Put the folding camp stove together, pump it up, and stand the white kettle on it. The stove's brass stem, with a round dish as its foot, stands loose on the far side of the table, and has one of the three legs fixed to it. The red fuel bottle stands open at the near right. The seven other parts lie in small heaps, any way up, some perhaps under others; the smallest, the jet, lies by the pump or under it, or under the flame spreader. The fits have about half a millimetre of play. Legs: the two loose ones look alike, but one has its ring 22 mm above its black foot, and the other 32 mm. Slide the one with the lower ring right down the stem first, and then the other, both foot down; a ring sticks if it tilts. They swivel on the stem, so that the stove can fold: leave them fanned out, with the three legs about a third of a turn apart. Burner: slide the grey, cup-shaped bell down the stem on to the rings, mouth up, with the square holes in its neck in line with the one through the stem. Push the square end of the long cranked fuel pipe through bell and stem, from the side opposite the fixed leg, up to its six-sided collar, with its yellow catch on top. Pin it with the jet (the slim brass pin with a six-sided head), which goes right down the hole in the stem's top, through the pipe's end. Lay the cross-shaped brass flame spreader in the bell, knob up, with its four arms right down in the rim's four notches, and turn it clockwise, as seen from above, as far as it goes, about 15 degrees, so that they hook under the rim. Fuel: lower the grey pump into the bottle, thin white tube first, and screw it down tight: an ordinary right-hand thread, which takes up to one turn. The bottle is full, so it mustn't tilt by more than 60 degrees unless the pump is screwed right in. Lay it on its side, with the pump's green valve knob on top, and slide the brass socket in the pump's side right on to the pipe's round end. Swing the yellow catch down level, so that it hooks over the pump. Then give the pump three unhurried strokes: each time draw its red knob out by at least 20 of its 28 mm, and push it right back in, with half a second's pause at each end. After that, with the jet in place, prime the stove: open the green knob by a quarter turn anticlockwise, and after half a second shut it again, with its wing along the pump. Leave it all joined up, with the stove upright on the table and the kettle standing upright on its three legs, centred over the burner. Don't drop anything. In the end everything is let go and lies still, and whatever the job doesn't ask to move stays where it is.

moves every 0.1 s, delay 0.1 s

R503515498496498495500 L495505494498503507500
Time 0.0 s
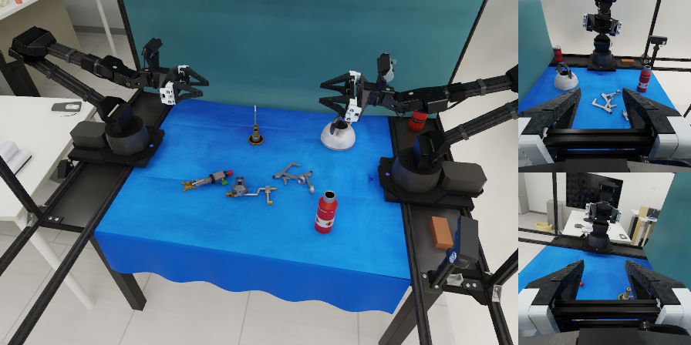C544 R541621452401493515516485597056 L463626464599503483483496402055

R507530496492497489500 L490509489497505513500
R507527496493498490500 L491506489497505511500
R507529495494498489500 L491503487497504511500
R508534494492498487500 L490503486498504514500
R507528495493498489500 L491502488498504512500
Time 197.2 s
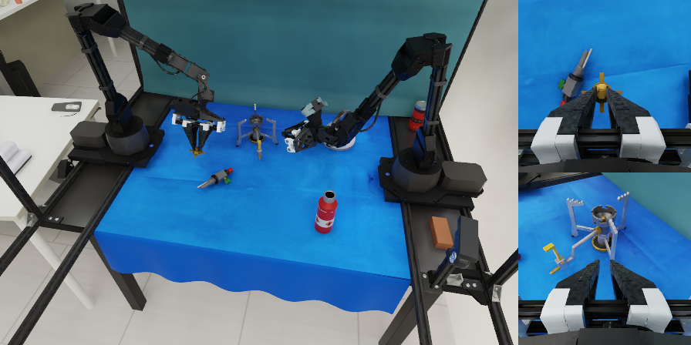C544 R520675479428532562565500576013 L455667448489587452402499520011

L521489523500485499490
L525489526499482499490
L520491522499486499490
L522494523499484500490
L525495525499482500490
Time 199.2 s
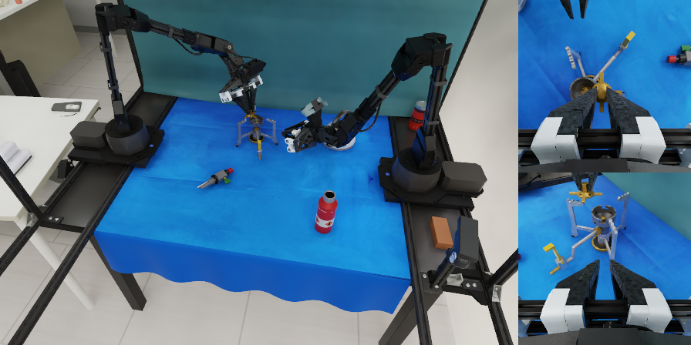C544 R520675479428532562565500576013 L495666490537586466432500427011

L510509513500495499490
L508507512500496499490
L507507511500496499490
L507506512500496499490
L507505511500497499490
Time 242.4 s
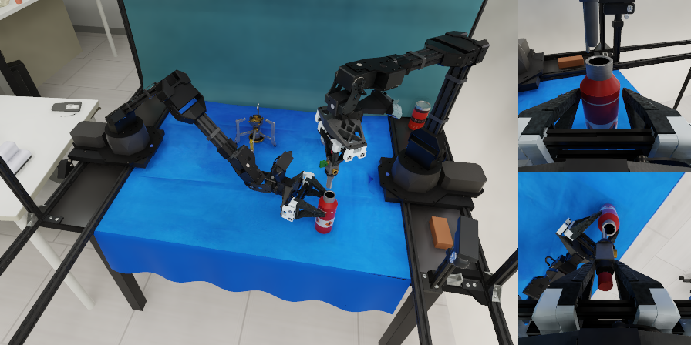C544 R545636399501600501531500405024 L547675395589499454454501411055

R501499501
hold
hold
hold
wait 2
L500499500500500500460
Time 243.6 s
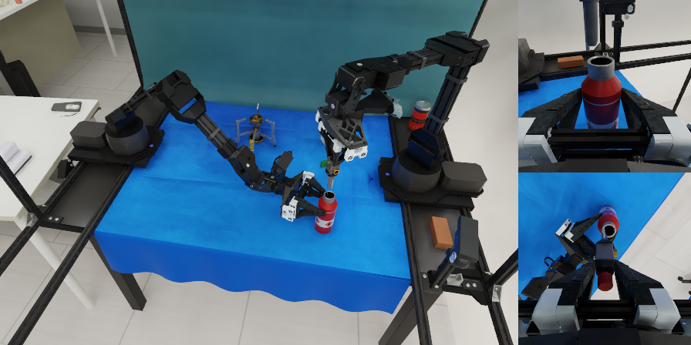C544 R545636399501600500531500405024 L547675395589499454454501411049

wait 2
R501501499500500501490
R502504496
R502504495500500502490
R503505493
R504505491500499502490
R504505492
R502503494
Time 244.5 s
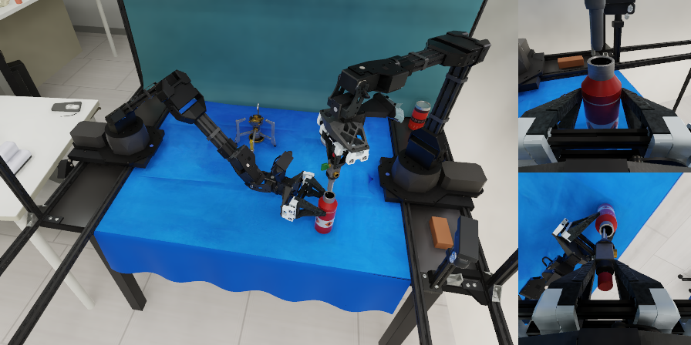C544 R546638397499600500531500405024 L547675395589499454454501411049

R501502496
R501502498
R501501498
R502502498
R501501498
hold
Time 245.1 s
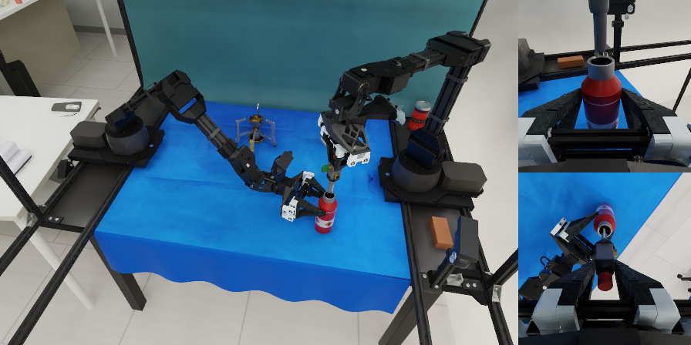C544 R546638396498600500531500405024 L547675395589499454454501411049

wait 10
R500502499
R499505499501500499490
R499507499501500498490
R498509499
R498511499
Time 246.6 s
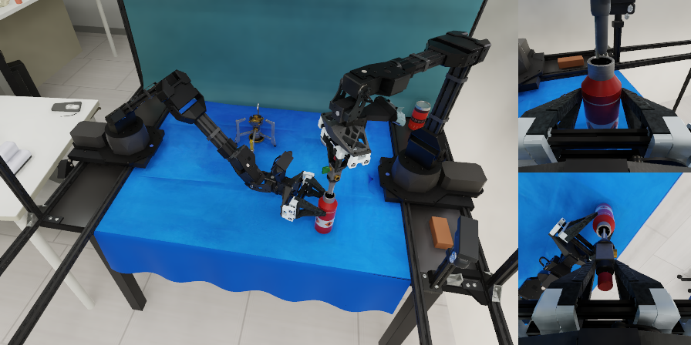C544 R546639396499600500531501405024 L547675395589499454454501411049

R499511499
R499512500
R499512501
R499511500
R499512501
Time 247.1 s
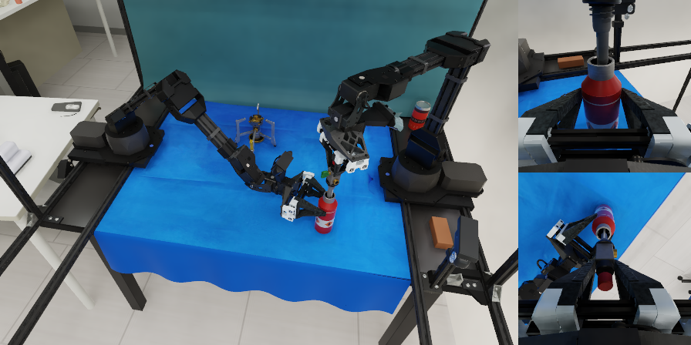C544 R546642396499600500531501405024 L547675395589499454454501411049

R499512501
R500511501
R500512501
R499512501
R499511501500501500490
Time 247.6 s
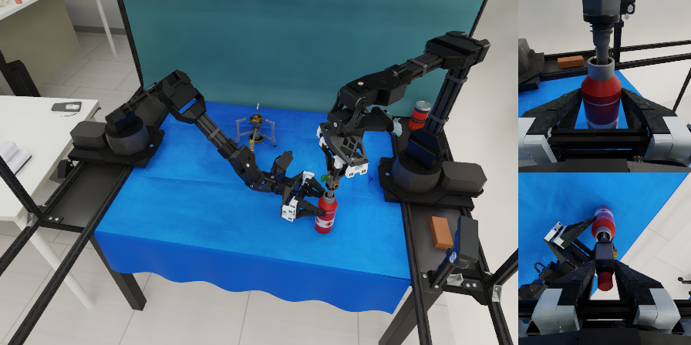C544 R546646396499600500532501405024 L547675395589499454454501411049

R499511501
R499511501
R499509501
R499507502
R499505502
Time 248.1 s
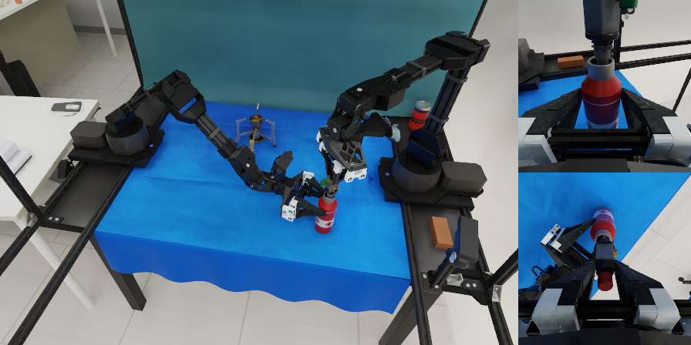C544 R546649396499600500531501405024 L547675395589499454454501411049

R499503502
R499502501
R499502501
R499503501
R499502501
R499501501
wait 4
R500502500
R500504500
R500505501
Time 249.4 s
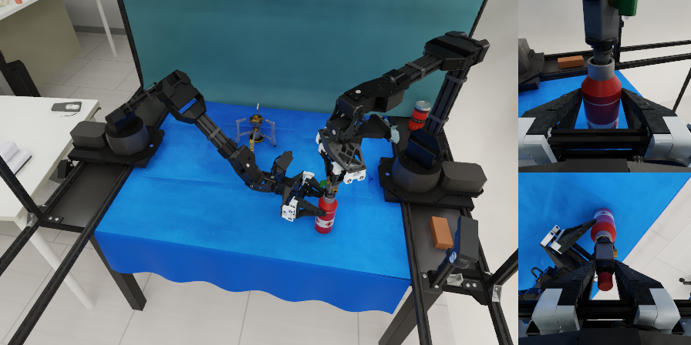C544 R546650396499600500531501405024 L547675395589499454454501411049

R500506500
R500506500
R500506500
R501506500
R501506500
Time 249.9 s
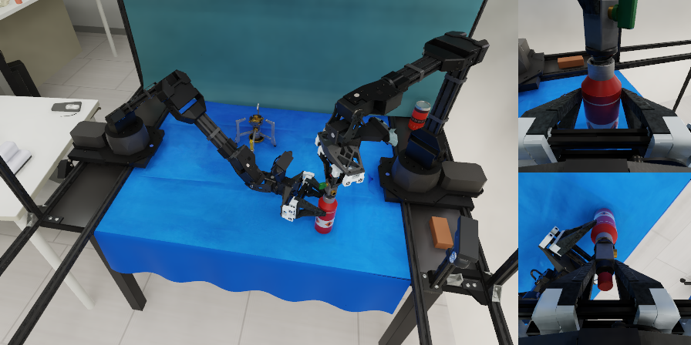C544 R546653396499600501531501405024 L547675395589499454454501411049

R501506500
R501506500
R500505500
R500503500
R500500500
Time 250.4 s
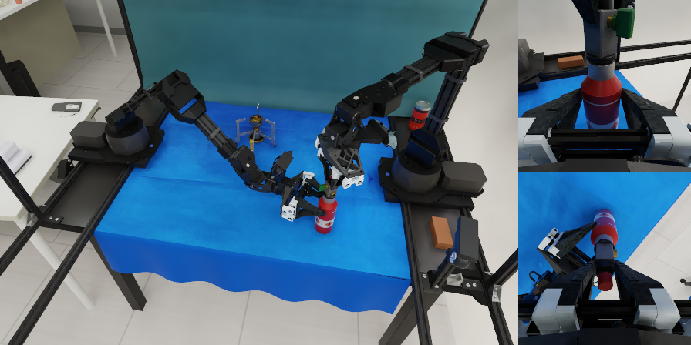C544 R546654396499600501531501405024 L547675395589499454454501411049

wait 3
R500500500500515500490
R500500500499531500490
R500500500499540500490
R499499500499541500490
R500501500499540500490
R499501500499540500490
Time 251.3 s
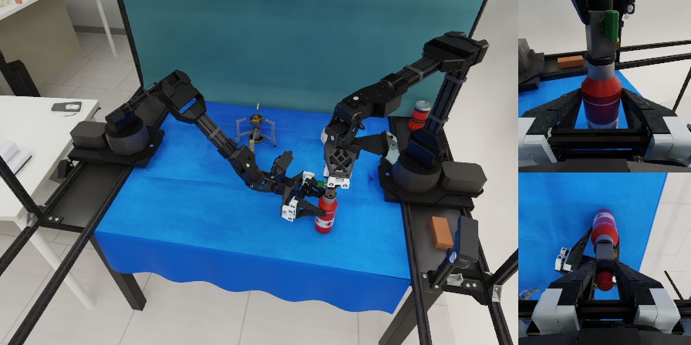C544 R546654396499600501473500404024 L547675395589499454454501411049

R500501499499540500490
R500501500499541500490
R500501499499541500490
R500501499499541500490
R500500499499541500490
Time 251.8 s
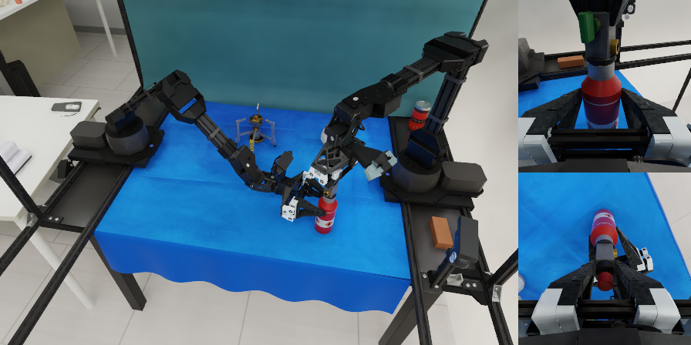C544 R545654397499600501418499442024 L547675395589499454454501411049

R500501500499540500490
R500500499499540500490
R500500499499541500490
R499499499499541500490
R499499500499541500490
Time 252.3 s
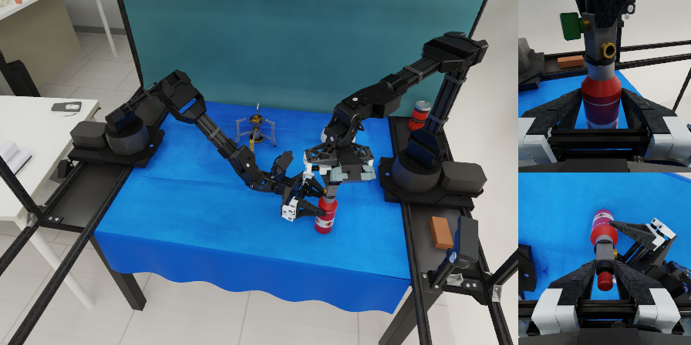C544 R545655397499600502400499506024 L547675395589499454454501411049

R499499499499541500490
R499498499498541500490
R499498499498540500490
R500498498499540500490
R499498498499541501490
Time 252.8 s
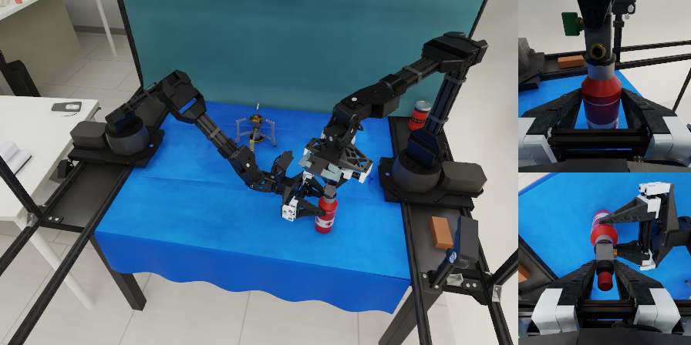C544 R546655397500600502426499567024 L547675395589499454454500411049

R499499499499541501490
R499498499499540501490
R499499499499541500490
R498498499498542501490
R500500500500500500490
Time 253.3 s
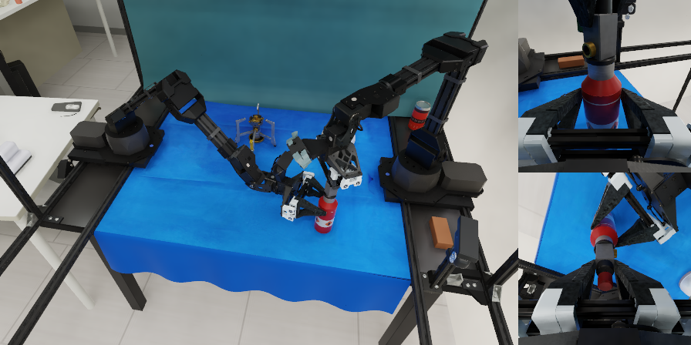C544 R546655397500600502481498598024 L547675395589499454454501411049

R500500500500500500490
hold
R499499500500505501490
hold
hold
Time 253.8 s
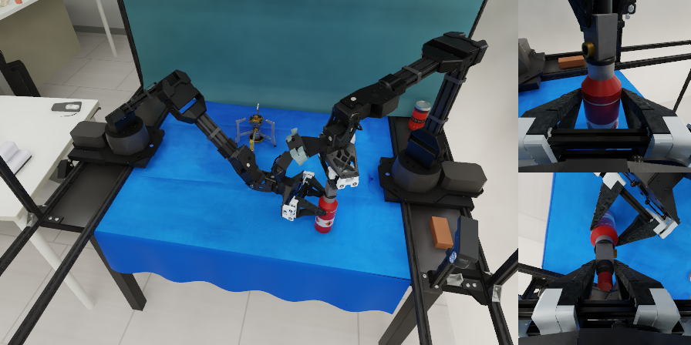C544 R546655397500600501481499598024 L547675396589499454454501411049

hold
L499500499500500500514
L499500499500500500507
L499501499500500500506
L499503500
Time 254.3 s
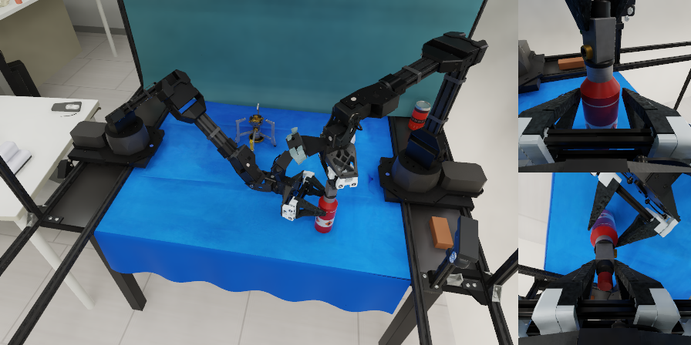C544 R546655397500600502484498599024 L547674395589498454454501411055

L500504502
L500503502
L500505502
L500504501
L500502501
L500503502
L501502502
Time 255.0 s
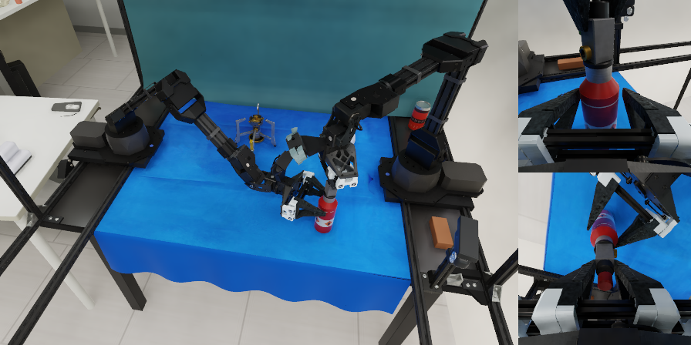C544 R545655397500600502483498599024 L547674395589499454454501411055

L500502501
L500502501
L500502501
hold
L499503500
hold
L499501498
hold
R501500500500478500490
R500500499500456500490
R501500499500445499490
R501500499500443499490
R501500499500443499490
R502501498500443499490
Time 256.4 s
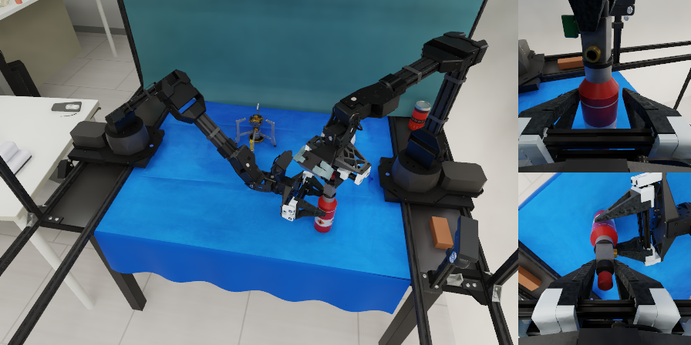C544 R545655397499600502415499553024 L547674395589499454454501411055

R501500499500444499490 L499502499
R500500499500443499490
R501500499500443499490
R501500499500443499490
R502500498500444499490 L500502500
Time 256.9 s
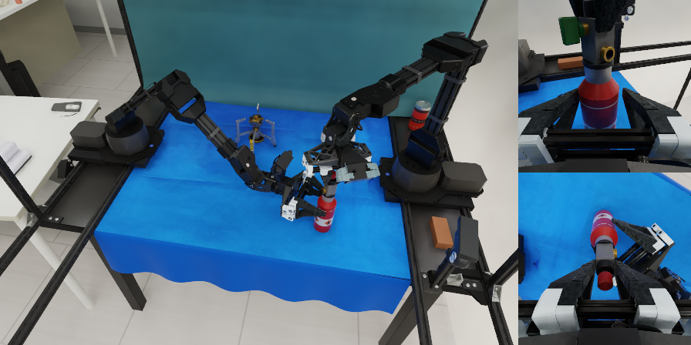C544 R545655397499600501408500461024 L547674395589499454454501411055

R502500498500444499490
R502500498500443499490
R502500498500443498490
R502500498500465498490 L500502501
R502501499500487498490
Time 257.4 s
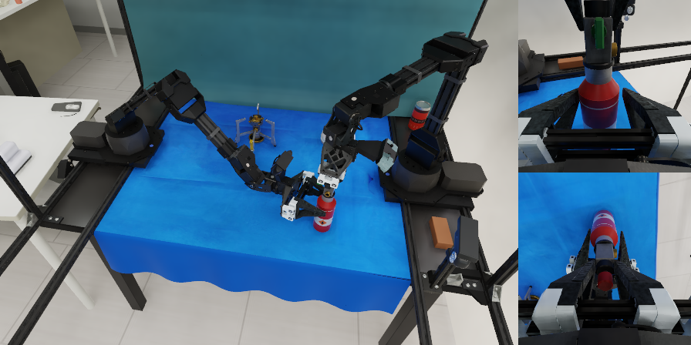C544 R545655397499600502469501405024 L547674395589499454454501411055

R502500498
R502500498
R502500498
R501500498
R502500498
R502501498
hold
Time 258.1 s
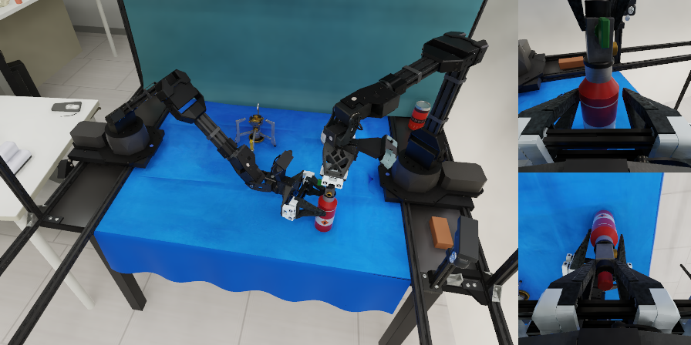C544 R546655397500600501470501404024 L547674396589499455455501411055

hold
hold
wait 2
L500500499500501500460
L499500499500501500460
L499499499500501500460
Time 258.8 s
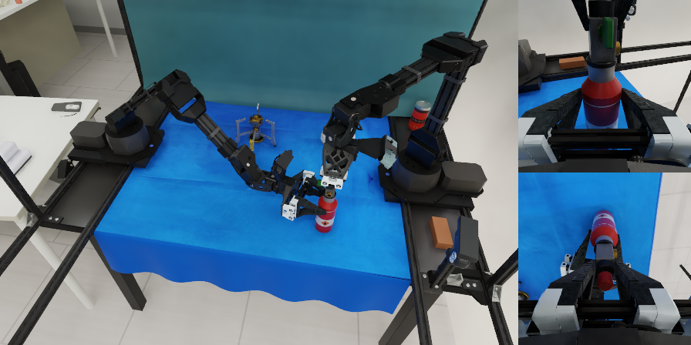C544 R546655397501600501470501405024 L547674396589499454454501411049

L500500499500500500460
L500500499500500500460
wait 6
R500500500500500500522
R500500500500500500522
R500499500499500500518
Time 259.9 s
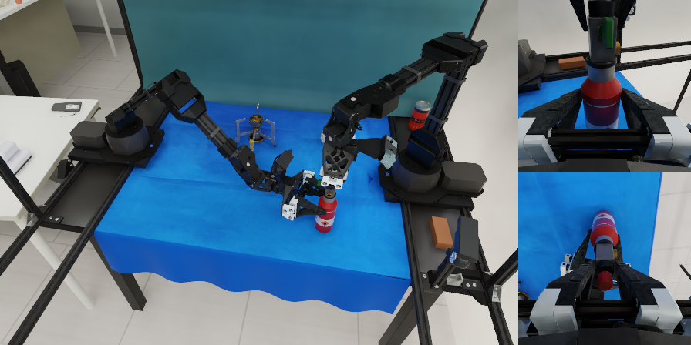C544 R545655397501600501470501404041 L547674396589499454454501411049

hold
hold
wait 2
R500486501
R500472500
R501461500
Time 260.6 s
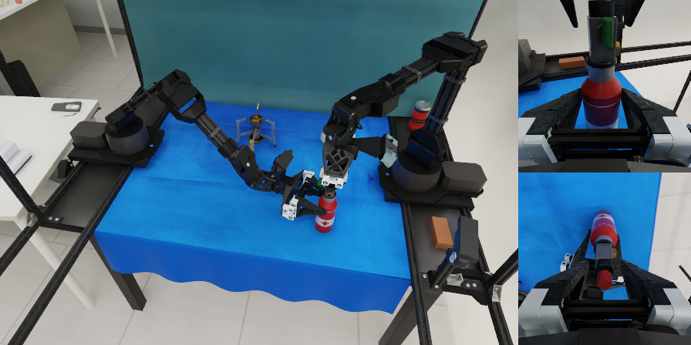C544 R546652397502600501471502404044 L547674396589499454454501411049

R500456501
R501455500
R501456500
R502470500
R502485500
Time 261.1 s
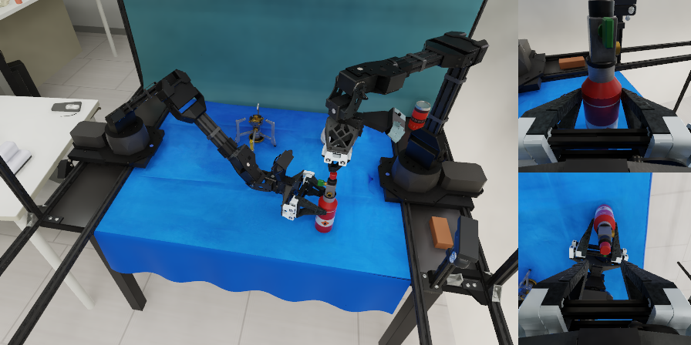C544 R545635397501600501470501405044 L547674396589499454454501411049

R501494499
R501496499
R501496499
R502496499 L501501502
R501497499 L501500502
R501498499 L500502502
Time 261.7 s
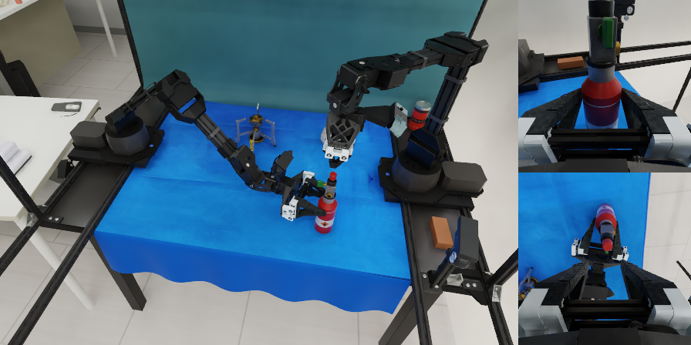C544 R545634397501600501470501405044 L547674395589499454454501411049

R501498499 L501500502
L501501502
L501500502
L500501502
hold
hold
L501500502
L501502502
L501500502
hold
L501499502
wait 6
R498505505499505505500
R497510510497511509500
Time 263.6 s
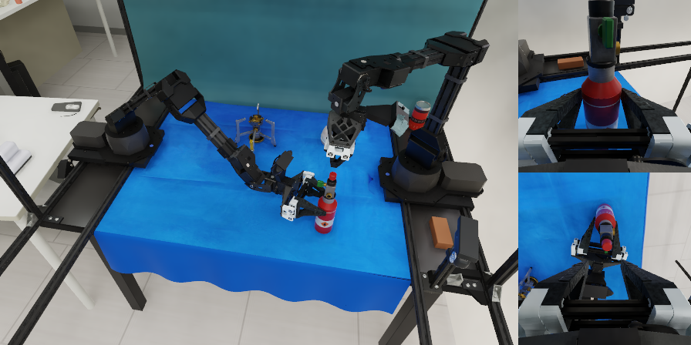C544 R546633397499600500469500405044 L547674395589499454454501411049

R498514514495515511500
R497516516494518511500
R496517518494519510506
R496517518493519511506
R496518518493519510500
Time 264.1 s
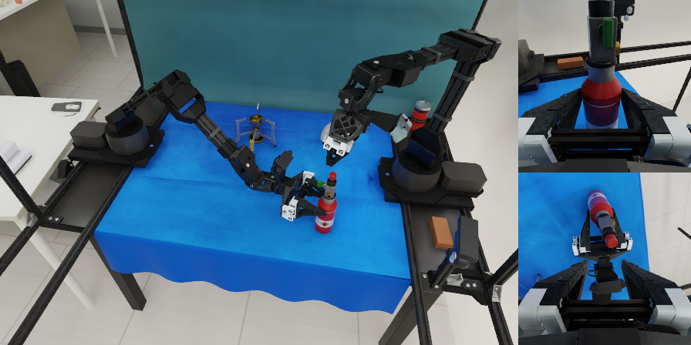C544 R545638402480598492447483417049 L547674395589499454454501411049

R496518518492519510500
R496519518492518509500
R496519518492518509500
R496520519491518509500
R496520519491519509500
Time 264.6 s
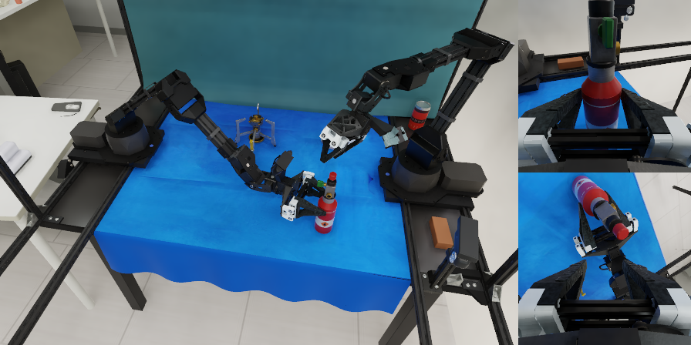C544 R543643408461591487432462437049 L547674395589499454454501411049

R496520519490519508500
R496520518490518508500
R496521519489518508500
R495520519489518508500
R496521520489518507507
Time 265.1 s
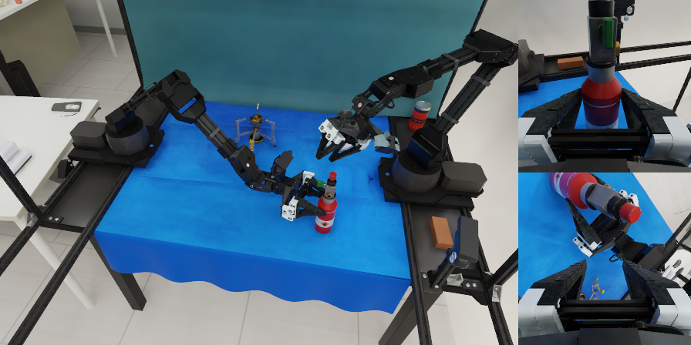C544 R542649414445582484425443466049 L547674395589499454454501411049

R496521520489518507507
R496522520488518507500
R497522520488518507500
R497522520487518506500
R497522520487517506500
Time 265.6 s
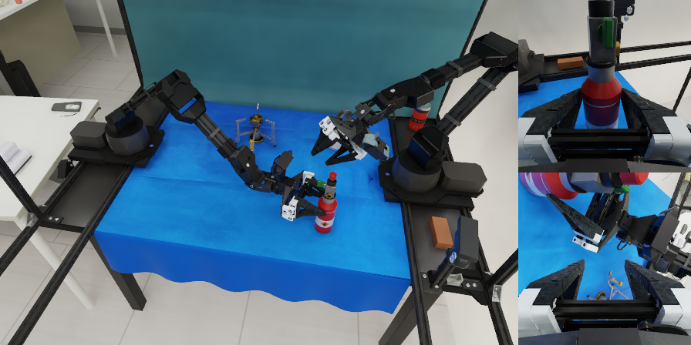C544 R540655421431571486428430498055 L547674395589499454454501411049

R497523521487517505500
R497522521486517505500
R498522521486517505500 L499488500
R499525520485517504500 L500477500
R499526520484517504500 L496470505506500500490
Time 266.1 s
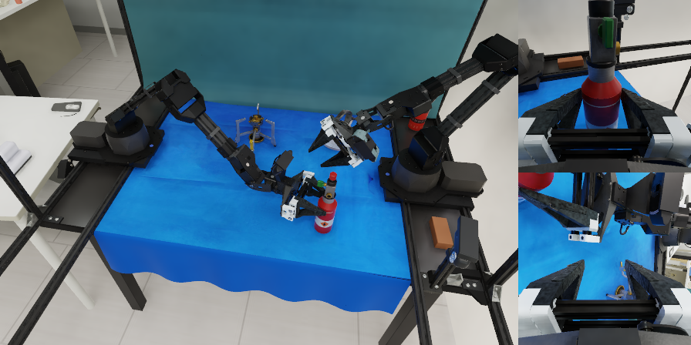C544 R539662429421561489439427530055 L546674395589501454454501411049

R499526521484517503500 L492464511511500499490
R499525522484517503500 L491463513516500497490
R500525521484516502500 L493465516518500496490
R500525521484515502500 L494470517519501496490
R501525520484514502500 L494476517520501497490
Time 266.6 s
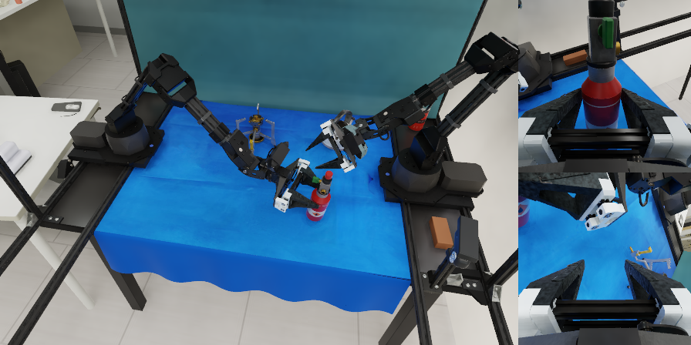C544 R537669437415552495456435562055 L541669399588516455452523415049

R501525520484515502500 L495476516520502497490
R502524519483514503500 L495476515520503497490
R503518514489510501500 L498477510512502496490
R504517513490509501500 L499479509511502496490
R504518512489509500500 L499481510511502496490
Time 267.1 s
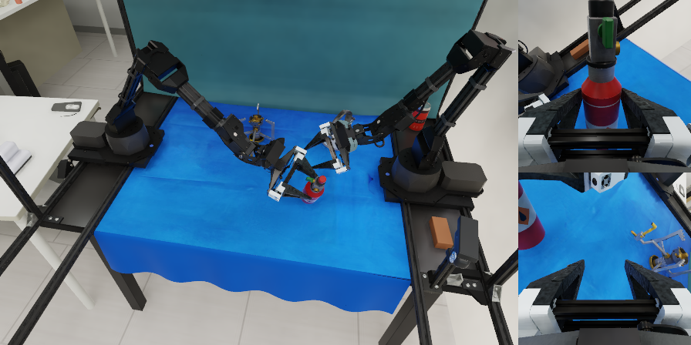C544 R536674443412547500472448580055 L538668403585529457448545428049

R504517512489508501500 L499480510511502496490
R505514509492506500500 L502479509506501496490
R505513507494505499500 L502480507505501496490
R505513506493505499500 L501482507506501496490
R505514508492506499500 L501482508506501496490
